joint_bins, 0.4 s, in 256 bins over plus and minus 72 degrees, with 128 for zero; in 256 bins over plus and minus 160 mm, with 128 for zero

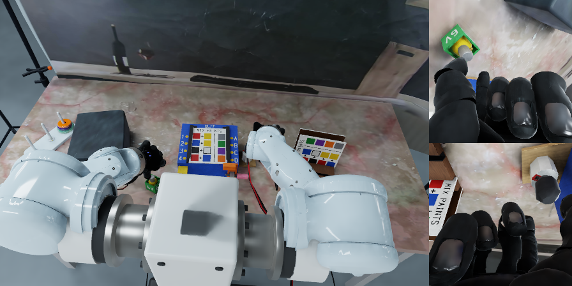R joints -74 -60 51 -104 -73 50 47, 482 -155 111, 18 41 -90, -77 62 13, 39, tips -37 -116 202, -11 -166 193, -7 -127 124, 12 -123 117, 18 -112 91. L joints 94 -31 -55 -126 81 3 -35, 342 188 98, 0 0 -100, 95 -32 0, 26, tips -8 129 210, 8 153 199, 4 121 123, 13 120 110, 28 119 94. Camera -191 -32 915, 64 2 -77, 7 -100 3

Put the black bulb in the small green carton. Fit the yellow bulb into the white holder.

125 118 130 140 126 123 118 112 128 128 128 128 128 128 128 128 128 128 128 128 128 128 128 128 126 133 140 133 123 145 82 128 128 128 128 128 128 128 128 128 128 128 128 128 128 128
